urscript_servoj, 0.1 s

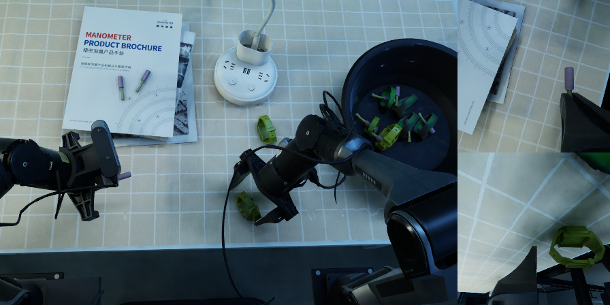R joints 22 97 -42 38 53 49, 171 -111 36, -29 41 -87, -82 -57 0, 78. L joints -26 71 -37 -23 46 64, 194 146 105, 12 -39 -91, -95 -31 1, 5. Camera 5 -1 851, 31 -8 -95, -1 -100 9
servoj([0.3891, 1.6974, -0.7314, 0.6617, 0.9178, 0.8515]) # right
rq_move(56) # right
servoj([-0.4580, 1.2329, -0.6444, -0.3984, 0.8066, 1.1149]) # left
rq_move(242) # left

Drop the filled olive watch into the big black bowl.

servoj([0.3898, 1.7082, -0.7107, 0.6708, 0.9002, 0.8351]) # right
rq_move(53) # right
rq_move(255) # left
